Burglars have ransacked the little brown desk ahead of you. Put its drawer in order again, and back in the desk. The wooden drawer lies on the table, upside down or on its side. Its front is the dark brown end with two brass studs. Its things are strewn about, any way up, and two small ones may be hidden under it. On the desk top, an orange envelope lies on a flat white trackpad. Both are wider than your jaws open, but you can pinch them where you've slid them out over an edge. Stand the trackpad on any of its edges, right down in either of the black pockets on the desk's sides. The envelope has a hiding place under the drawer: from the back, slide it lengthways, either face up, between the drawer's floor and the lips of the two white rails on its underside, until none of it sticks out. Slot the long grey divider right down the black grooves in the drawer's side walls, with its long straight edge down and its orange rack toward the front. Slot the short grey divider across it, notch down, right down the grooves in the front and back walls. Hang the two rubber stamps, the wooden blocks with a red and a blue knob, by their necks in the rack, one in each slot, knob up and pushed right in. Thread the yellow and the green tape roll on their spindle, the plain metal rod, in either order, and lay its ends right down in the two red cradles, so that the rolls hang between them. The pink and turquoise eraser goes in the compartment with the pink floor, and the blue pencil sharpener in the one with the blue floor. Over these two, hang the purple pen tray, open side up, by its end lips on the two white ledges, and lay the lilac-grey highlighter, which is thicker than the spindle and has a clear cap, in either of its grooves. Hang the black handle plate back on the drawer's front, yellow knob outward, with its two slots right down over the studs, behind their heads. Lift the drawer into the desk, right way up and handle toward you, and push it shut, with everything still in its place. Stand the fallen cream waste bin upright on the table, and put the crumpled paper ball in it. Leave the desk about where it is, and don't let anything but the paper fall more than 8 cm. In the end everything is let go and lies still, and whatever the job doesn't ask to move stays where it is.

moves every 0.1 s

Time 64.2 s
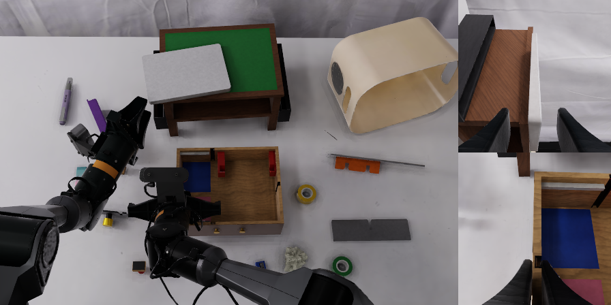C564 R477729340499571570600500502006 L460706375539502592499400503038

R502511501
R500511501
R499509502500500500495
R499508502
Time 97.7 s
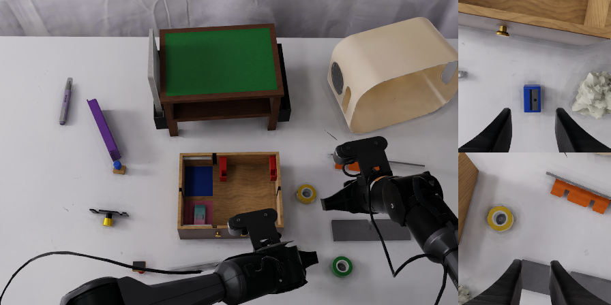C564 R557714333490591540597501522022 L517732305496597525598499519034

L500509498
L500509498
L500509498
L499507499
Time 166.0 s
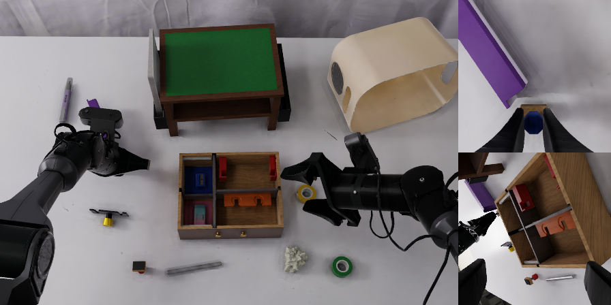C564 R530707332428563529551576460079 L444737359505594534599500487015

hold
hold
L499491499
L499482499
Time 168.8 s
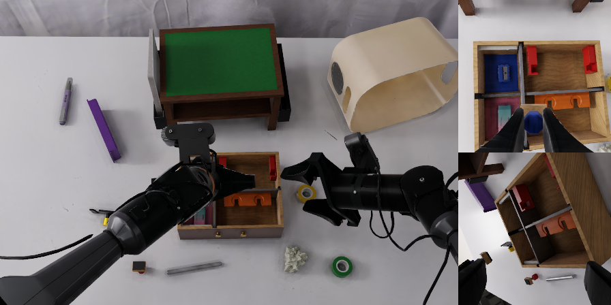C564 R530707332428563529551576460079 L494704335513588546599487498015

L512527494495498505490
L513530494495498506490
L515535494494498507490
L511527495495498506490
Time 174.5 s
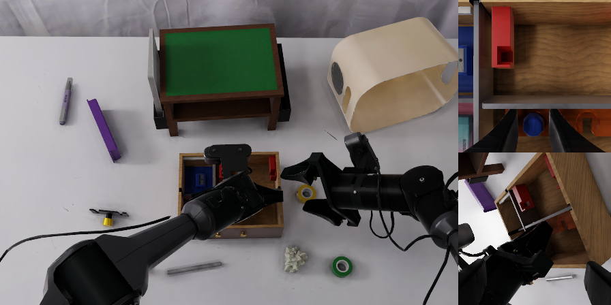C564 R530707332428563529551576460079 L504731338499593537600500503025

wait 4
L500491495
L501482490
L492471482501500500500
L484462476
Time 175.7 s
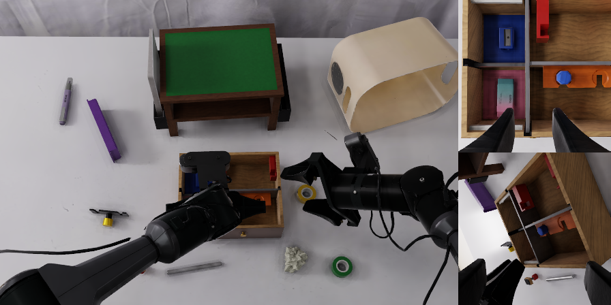C564 R530707332428563529551576460079 L495717328500592539600499503030

L474492481503500502500
L470495478503501502500
L464495474504501501500
L476496482504501500500
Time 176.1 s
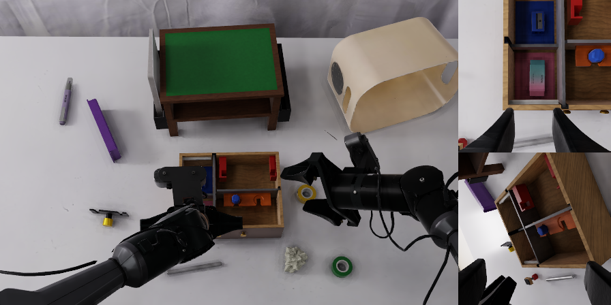C564 R530707332428563529551576460079 L485715320498591541600501503030

L477502483504501500508
L474507481504501500508
L468511477504501500500
L477508484503500500500
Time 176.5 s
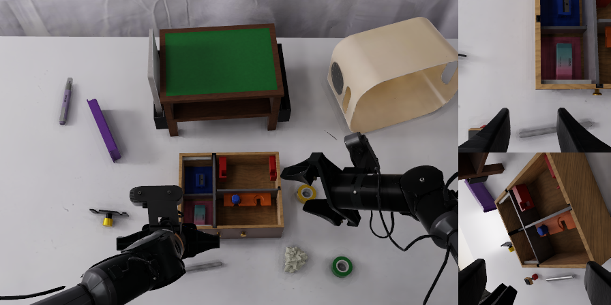C564 R530707332428563529551576460079 L476717314498590544600501503037

L479511485503501500500
L478516483504501500500
L474520480504501500500
L480516485503501500500
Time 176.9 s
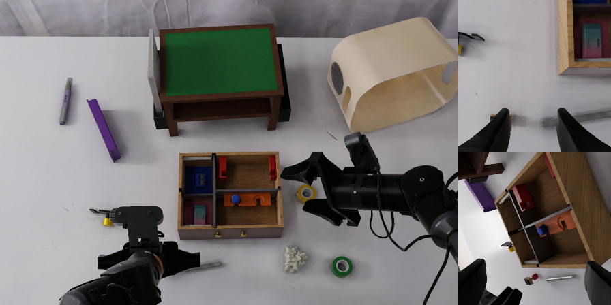C564 R530707332428563529551576460079 L469722309498589546600501503037

L484514488503501499507
L487512490503501499507
L487512490
L489511491
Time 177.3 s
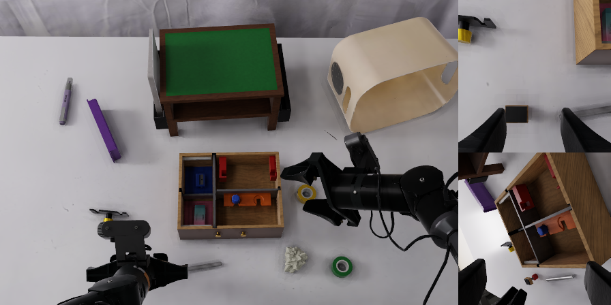C564 R530707332428563529551576460079 L464726306498588548600501503044

L491509492
L492507493
L493506494
L493506495
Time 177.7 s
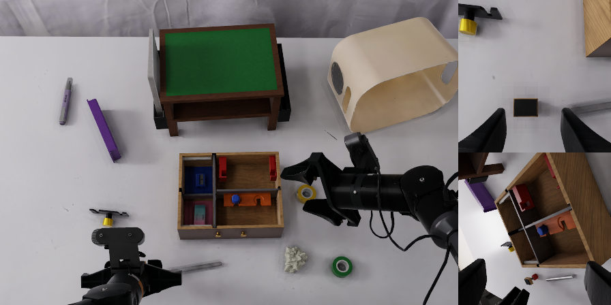C564 R530707332428563529551576460079 L461729304499587548600500502044

L493506495502501500500
L493506495
L495504496
L497502497
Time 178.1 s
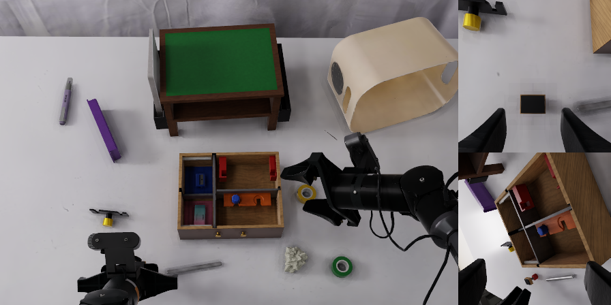C564 R530707332428563529551576460079 L459731303499587550600500503044

L498501498
L498501498
L498501497
L498501497
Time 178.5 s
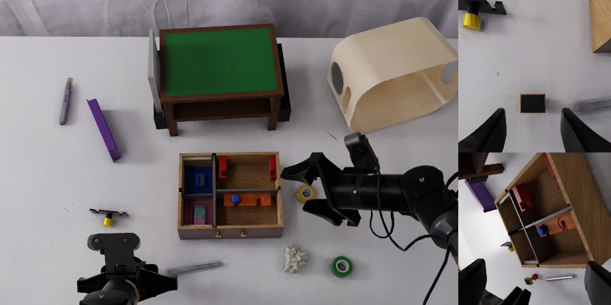C564 R530707332428563529551576460079 L459731302499587550600500502044

L498501498
hold
hold
hold
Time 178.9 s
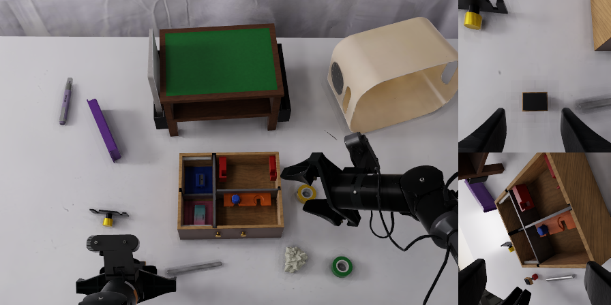C564 R530707332428563529551576460079 L459731302499587550600500502044

hold
L500506504
L500511507
L500514507
L498512505
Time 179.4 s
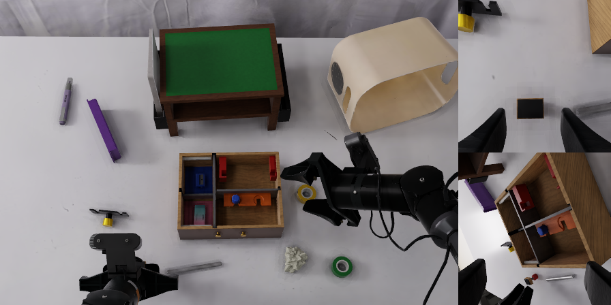C564 R530707332428563529551576460079 L460733304501586551600498500044

L498510504
L497510505
L497511505
L497511505
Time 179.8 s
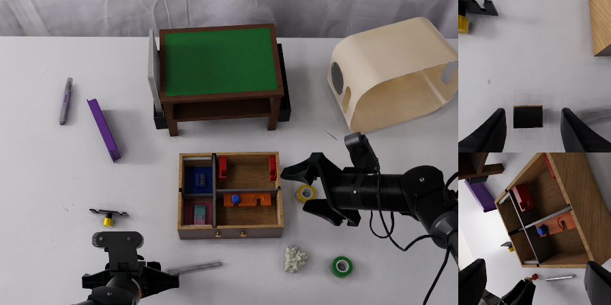C564 R530707332428563529551576460079 L460736305502586551600498500044

L498511504
L498510504
L497507502
L497505501
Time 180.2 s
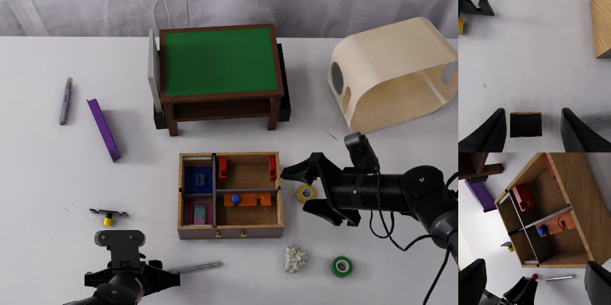C564 R530707332428563529551576460079 L461737306502586551600498500044

L496504500
L496504500
L496504500
L496504500
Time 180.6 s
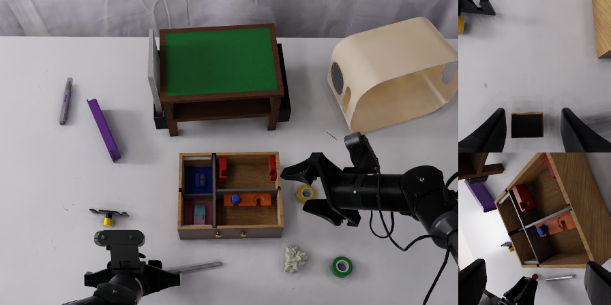C564 R530707332428563529551576460079 L460738306501586550600498500044

L497503500
L498502500
L499501500500499501460
L500500500500500501460
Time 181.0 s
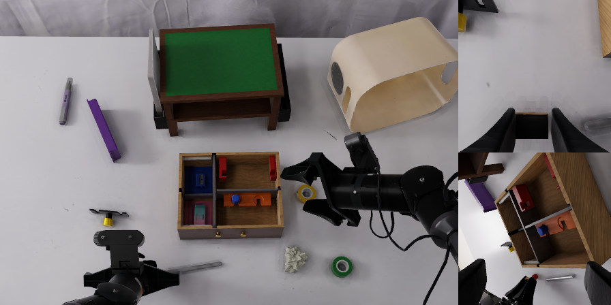C564 R530707332428563529551576460079 L460739306500587550600499501026

L500500500500500500472
L499499500500500501477
L500499500500500500477
L500499500500500500477
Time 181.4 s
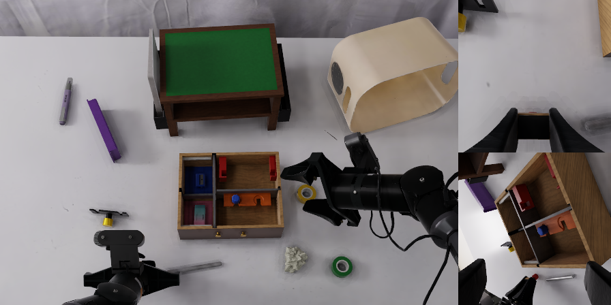C564 R530707332428563529551576460079 L460739306500587550600499501024

hold
hold
hold
hold
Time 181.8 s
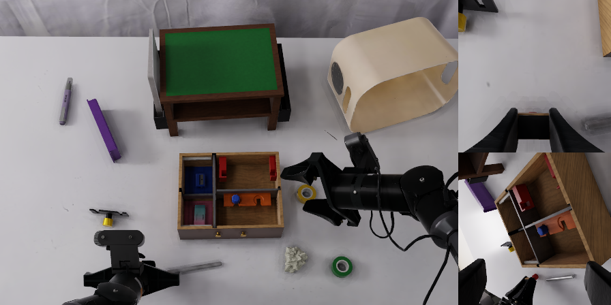C564 R530707332428563529551576460079 L460739306500587550600499501024

R494501506494503504493 L499491500
R487503511488506508493 L499482501
R482503515483509512489 L500475501
R480503515481510514492 L502472502501499499490
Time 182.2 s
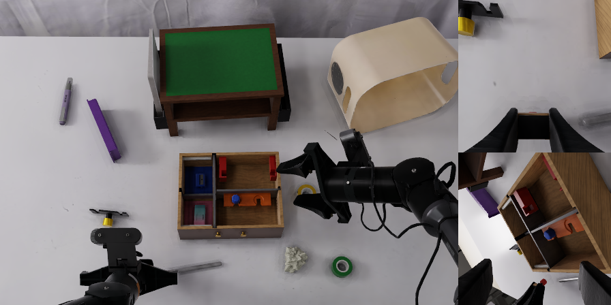C564 R527709336425561527542574448068 L459734306500587549600500501024

R480502516481510514489 L504475502497496493490
R479502516480510514492 L507477503494493488490
R479501516480510514489 L509480503491491484490
R479501516480510514492 L510481503490490482490
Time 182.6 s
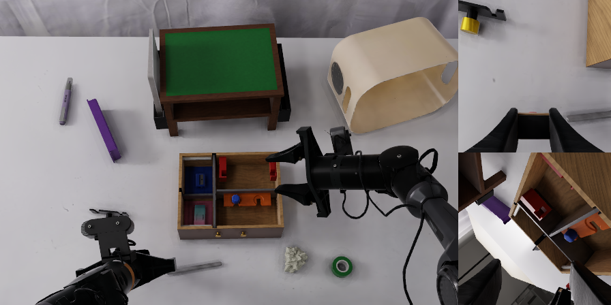C564 R521711342420555524525566429053 L460727306506591542599489511024

R480501516481510514489 L512481505490490481490
R480501516481510515492 L513481506490491480490
R480501516480510515489 L514481508490491480490
R480500517480510515492 L515481510491490480490
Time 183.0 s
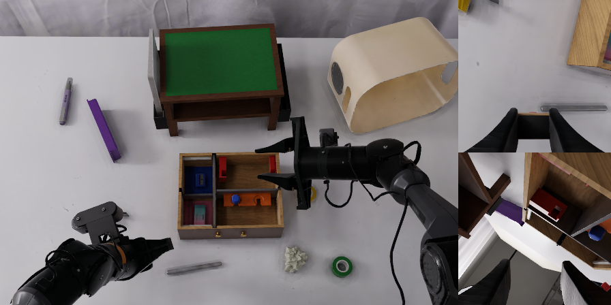C564 R515712348415548523506552415039 L463723307520593530592471527024

R486499511486507510500 L516482512491490480490
R492497504493504506500 L516485514491490481490
R496497500497501503500 L517487516490490481490
R497497499 L517488518490489481490
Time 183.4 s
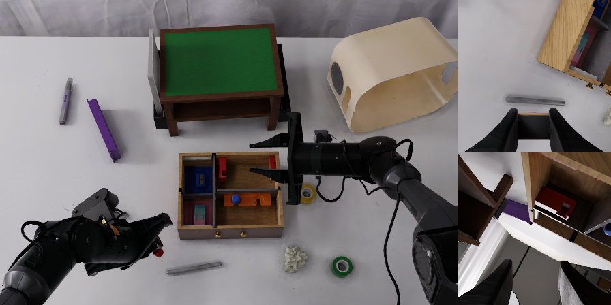C564 R512713351414545523499545411037 L468718311537590523579456542024

R498497499 L518489521490489481490
R498497499 L519490523490489482490
R498498499 L520491526490489482490
R499498499 L521492527490489482490
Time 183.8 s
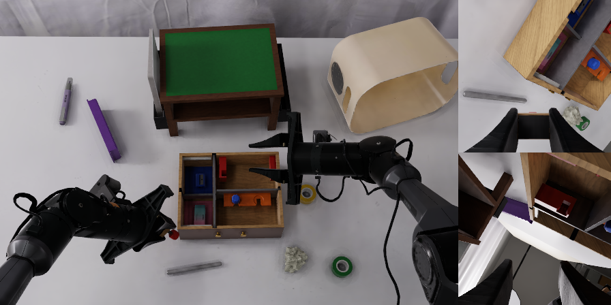C564 R512712351414545523499544410037 L474716317551584518565449556024

L522493529490489481490
L523494531490489481490
L524495534490489481490
L524496536490488481490
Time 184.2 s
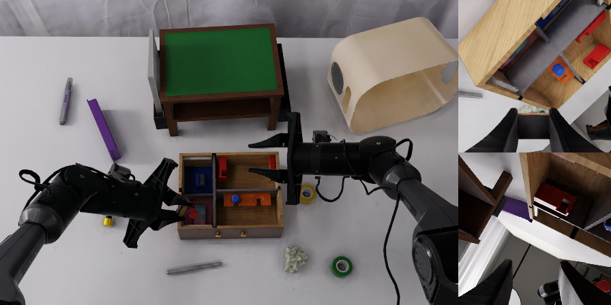C564 R512712350413544523499544410037 L482715327567573515543445572024

L526497537490488481490
L527497538490489482490
L518497527493493487490
L517498525494493488490
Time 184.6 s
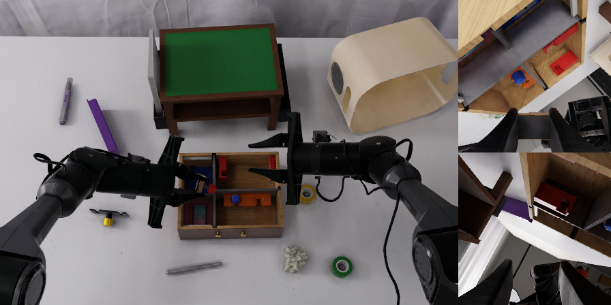C564 R512712350413544523499544410037 L490715338577561517524447581024

L518498524494493488490
L518499525493493489490
L513498517495495492490
L511498514496496493490
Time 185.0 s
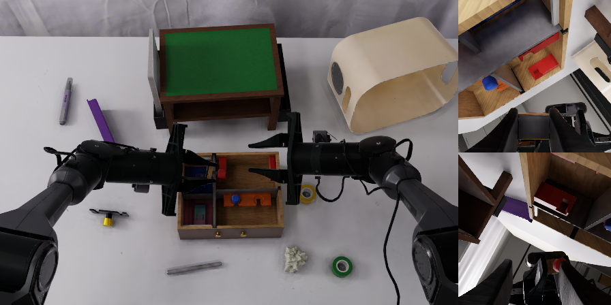C564 R512712350413544523499544410037 L493715345582555519513450586024

L511498513496497494490
L511498513496497494490
L510498511497497494490
L509498509497498495490
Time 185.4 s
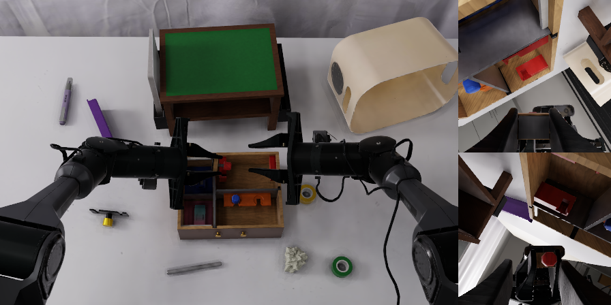C564 R512712350413544523499544410037 L496716349584550521506453588024

L508498509498498495490
L508498508498498496490
L508498508498498496490
L507498507498499496490
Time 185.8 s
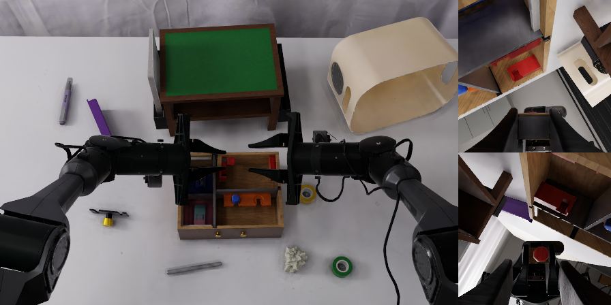C564 R512712350413544523499544410037 L498716351585547522502455589024

L506498505499499497490
L504498502
L503498501
L503498500
